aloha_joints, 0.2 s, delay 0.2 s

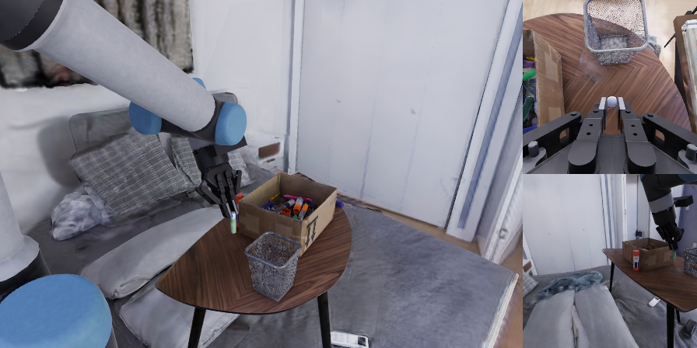R joints -175 -89 123 -119 -113 101, 410 74 153, -4 -40 -91, -100 9 0, 11. Camera -88 -359 544, 75 51 -42, 57 -82 1
[-3.050, -1.552, 2.140, -2.076, -1.979, 1.770, 0.13]

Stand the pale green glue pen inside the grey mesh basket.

[-3.129, -1.588, 2.128, -2.030, -1.933, 1.886, 0.00]
